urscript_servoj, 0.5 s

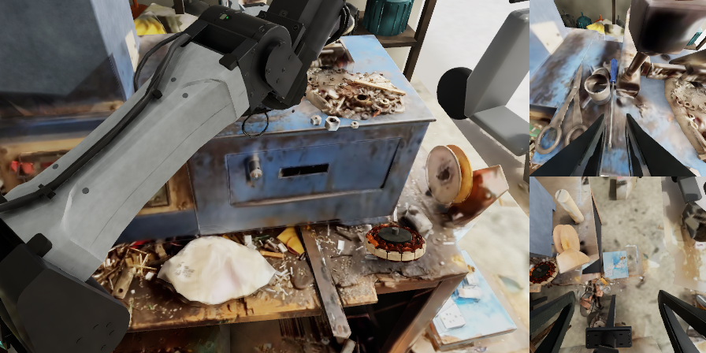R joints -13 76 98 -84 -6 -11, 270 -444 306, 48 -1 -88, -2 -100 0, 98. L joints -46 113 127 -63 -41 -39, 411 133 328, 82 10 -56, 14 -99 3, 26. Camera -61 175 634, 69 -10 -72, -14 -99 1
servoj([-0.2280, 1.3192, 1.7103, -1.4668, -0.1015, -0.1877]) # right
rq_move(0) # right
servoj([-0.8026, 1.9683, 2.2216, -1.1005, -0.7177, -0.6775]) # left
rq_move(188) # left

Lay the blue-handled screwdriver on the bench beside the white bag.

servoj([-0.7747, 1.9661, 2.1395, -1.0218, -0.7175, -0.6588]) # left
rq_move(187) # left
